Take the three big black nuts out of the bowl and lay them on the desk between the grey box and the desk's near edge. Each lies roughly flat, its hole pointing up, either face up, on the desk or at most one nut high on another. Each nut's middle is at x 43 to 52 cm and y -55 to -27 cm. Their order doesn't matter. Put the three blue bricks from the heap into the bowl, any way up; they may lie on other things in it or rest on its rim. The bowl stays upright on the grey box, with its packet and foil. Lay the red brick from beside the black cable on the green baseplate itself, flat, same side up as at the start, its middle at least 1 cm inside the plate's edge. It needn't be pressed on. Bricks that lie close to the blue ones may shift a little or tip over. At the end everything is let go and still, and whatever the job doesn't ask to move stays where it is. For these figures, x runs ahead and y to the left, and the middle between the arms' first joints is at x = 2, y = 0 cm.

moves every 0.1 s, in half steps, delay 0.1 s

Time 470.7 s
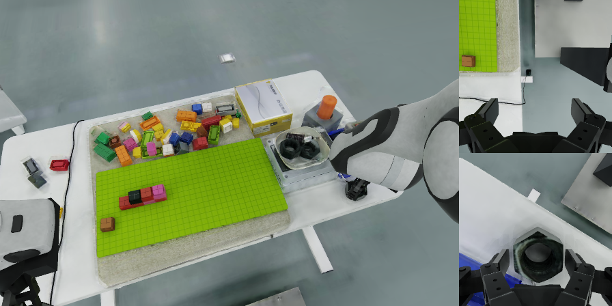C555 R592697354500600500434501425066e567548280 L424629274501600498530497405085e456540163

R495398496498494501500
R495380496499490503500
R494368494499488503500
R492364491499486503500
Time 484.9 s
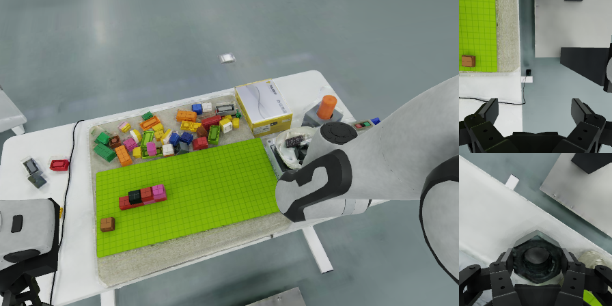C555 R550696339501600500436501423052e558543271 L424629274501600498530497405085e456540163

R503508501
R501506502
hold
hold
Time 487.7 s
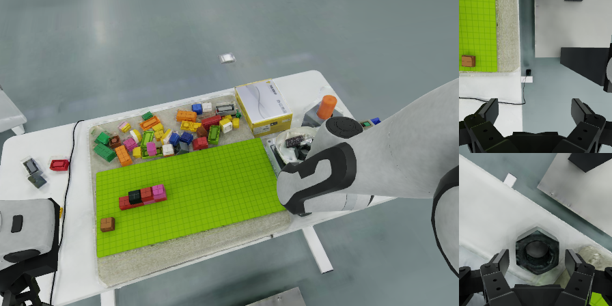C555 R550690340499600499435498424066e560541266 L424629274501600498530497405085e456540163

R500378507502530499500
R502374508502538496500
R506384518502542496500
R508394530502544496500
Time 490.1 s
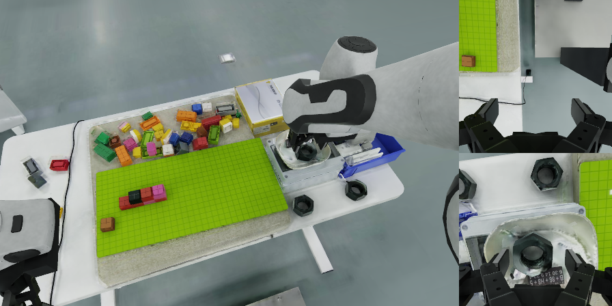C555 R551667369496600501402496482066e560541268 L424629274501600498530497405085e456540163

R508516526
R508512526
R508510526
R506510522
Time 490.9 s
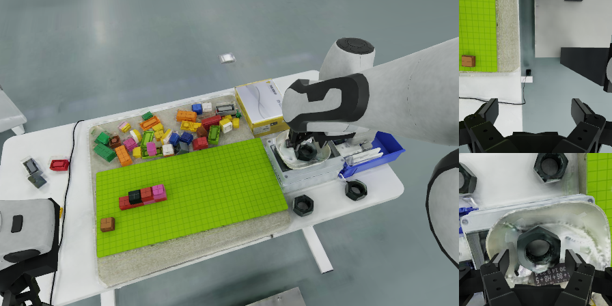C555 R552670372497600502401497484066e559543271 L424629274501600498530497405085e456540163

R498496497
R501494497
R502496496
R502496496
R502496496
R501496495
R500496496
R500496496
R500500496
R500506496501500497500
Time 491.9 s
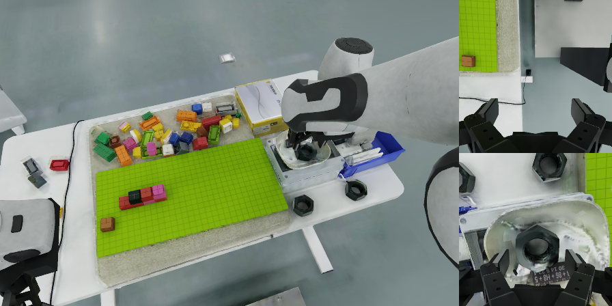C555 R552669372496600502401497485066e559543272 L424629274501600498530497405085e456540163

R500510496
R500514496500500496500
R500518496
R500520496499500494500
R501522497
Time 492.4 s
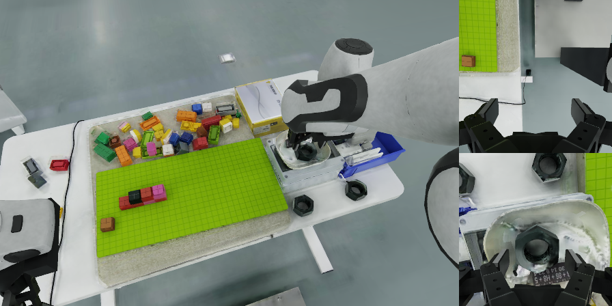C555 R552670372496600502401497485066e559543272 L424629274501600498530497405085e456540163

R500524500
R501526502501500495500
R501526502501498495500
R500526500
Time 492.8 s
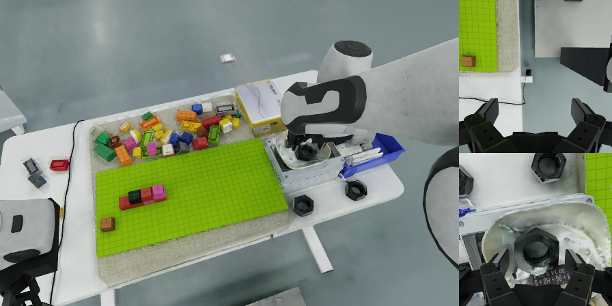C555 R552671372497600502401497486066e559543272 L424629274501600498530497405085e456540163

R500524500
R500520500
R501518502
R501516502
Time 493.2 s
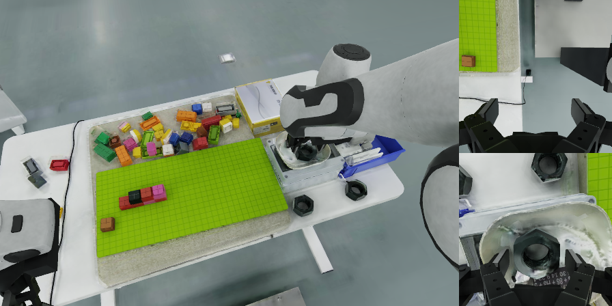C555 R552672372497600503401497486066e559544272 L424629274501600498530497405085e456540163

R501516502
R501516502
R501514502
R501510502
R501504502
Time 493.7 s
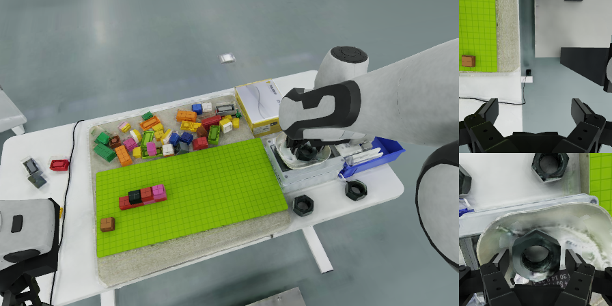C555 R551674372498600502401498485066e559544273 L424629274501600498530497405085e456540163

hold
R504496502
R505496504
R504496502
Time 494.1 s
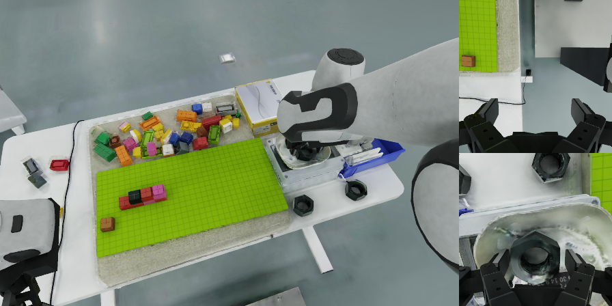C555 R552675372499600503401499485066e558545274 L424629274501600498530497405085e456540163

R502496503
R499496503
hold
hold
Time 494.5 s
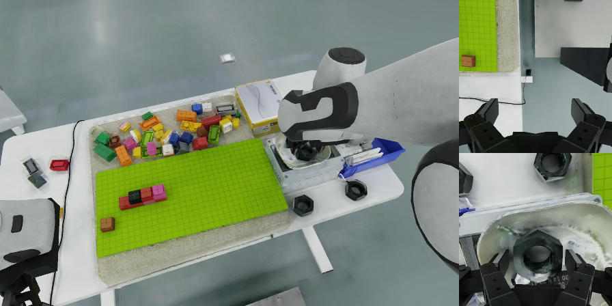C555 R552674372499600503401499485066e558545274 L424629274501600498530497405085e456540163

hold
hold
hold
R501500497497502499460
R501500497497502499460
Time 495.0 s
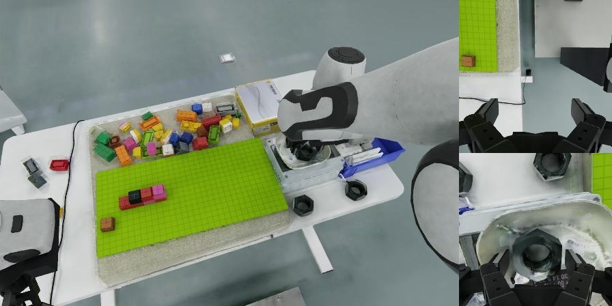C555 R552674372499600503401499485065e558545274 L424629274501600498530497405085e456540163

R501500497497500499460
R499500498500500500460
R500500500500500500460
R500500500500500500460
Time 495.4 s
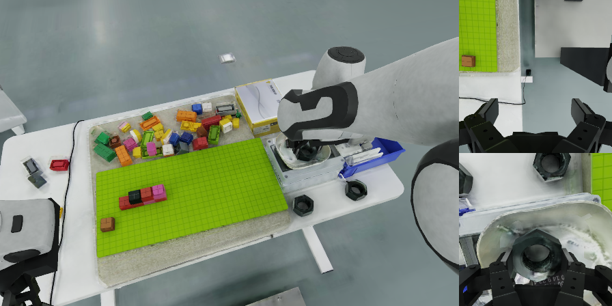C555 R552674372499600502401500485052e558545274 L424629274501600498530497405085e456540163

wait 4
R500492500
R500482500
R500464500
R500448500
R498430501
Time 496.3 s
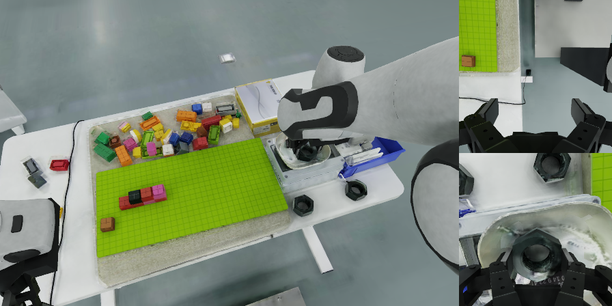C555 R552673372500600501401500485052e558544273 L424629274501600498530497405085e456540163

R498418501
R497418499
R498422497
R497442495
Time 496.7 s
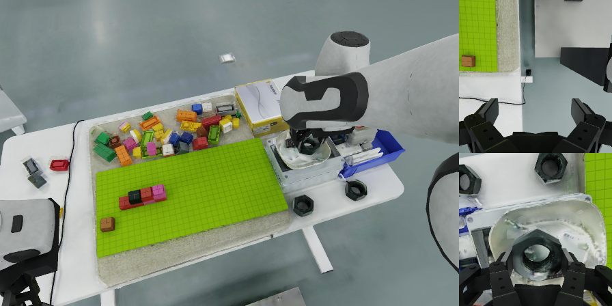C555 R552664372500600501401500485052e559542270 L424629274501600498530497405085e456540163

R497462495
R498476497
R498484497
R498484497
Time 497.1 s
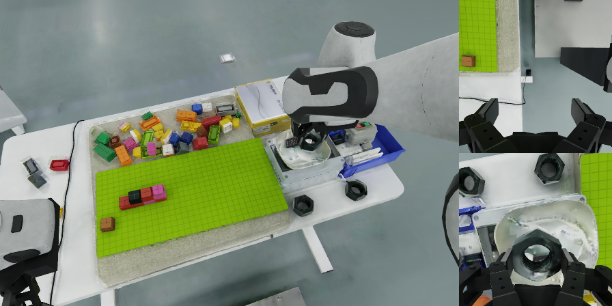C555 R552661372500600502401500485052e560541267 L424629274501600498530497405085e456540163

R498484497
R498484497
R498486497
R500490496
R499496494
R501500495
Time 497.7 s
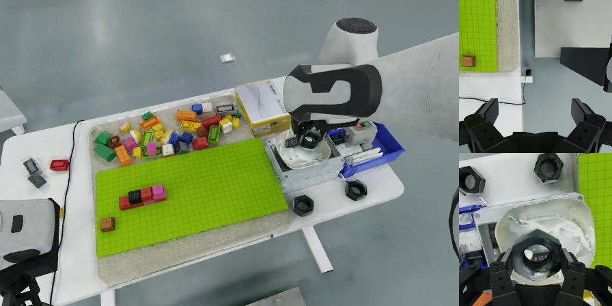C555 R552659373499600503401500485052e560541266 L424629274501600498530497405085e456540163

R500504496
R501504497
hold
hold
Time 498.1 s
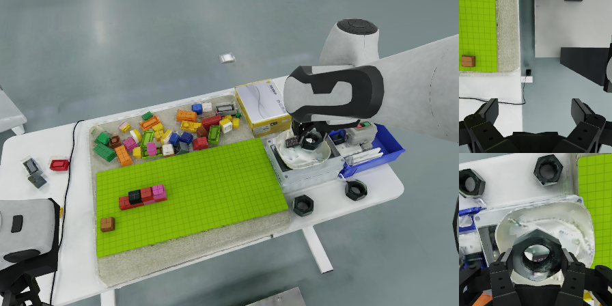C555 R552660371499600502401499485052e561540266 L424629274501600498530497405085e456540163

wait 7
R510500490500498500490
R521500476500496500490
R538498453500492500490
R550498434500486500490
R558496420498482501490
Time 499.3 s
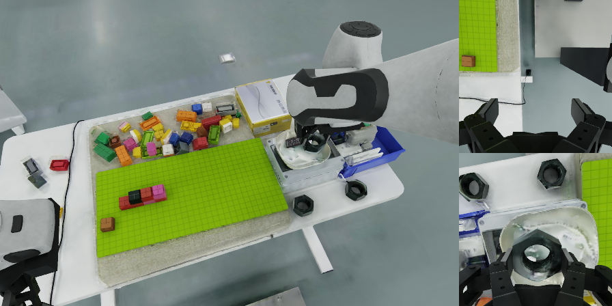C555 R555660368500600502401501484052e562539263 L424629274501600498530497405085e456540163

R561494414499480503490
R561498414499478503490
R561502414501476502490
R554522422501476502490
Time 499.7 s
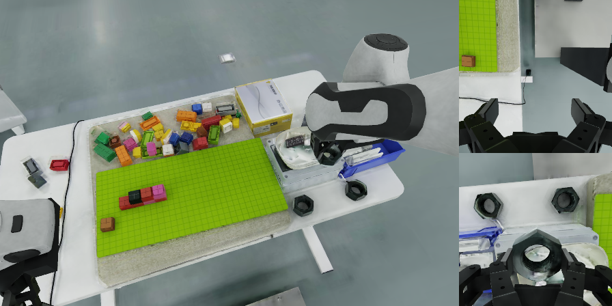C555 R564660356500600500403500475052e566536255 L424629274501600498530497405085e456540163

R549540428500476500490
R536564447500476500490
R526582464498476501490
R515592482498478501490
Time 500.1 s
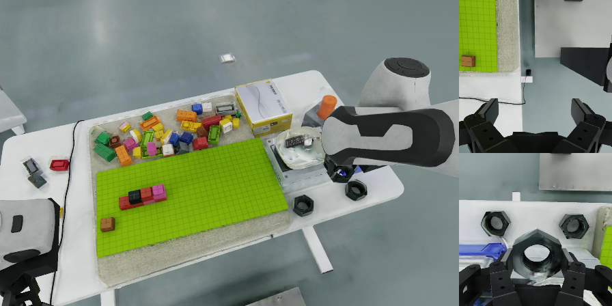C555 R570666347500600501406500465052e567535252 L424629274501600498530497405085e456540163

R511602496498480501490
R507606505498486501490
R505606509497490502490
R502580508498496504490
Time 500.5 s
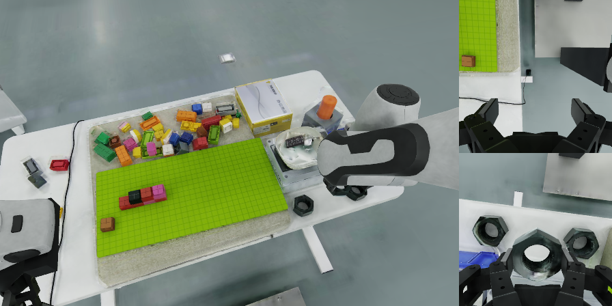C555 R571679345502600501410502457052e566537259 L424629274501600498530497405085e456540163

R501570509
R500560512
R501548513
R503548512
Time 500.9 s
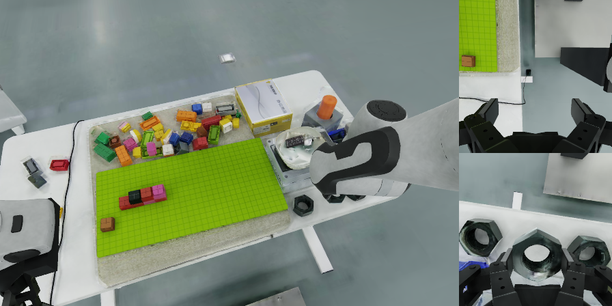C555 R571687345502600500410502456052e564540266 L424629274501600498530497405085e456540163

R503546512
R504546514
R504538514
R504536514
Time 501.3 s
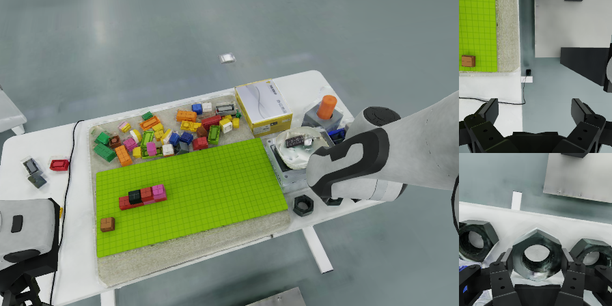C555 R571691345502600500410502456052e563542270 L424629274501600498530497405085e456540163

R503534512
R503536512
R502532511
R504532511
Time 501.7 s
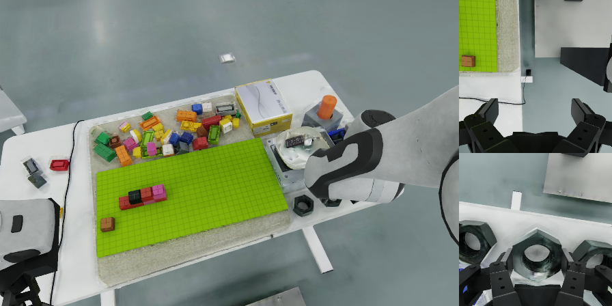C555 R571693345502600500410502456052e563543272 L424629274501600498530497405085e456540163

R504530511
R504526511
R503524512
R502520511
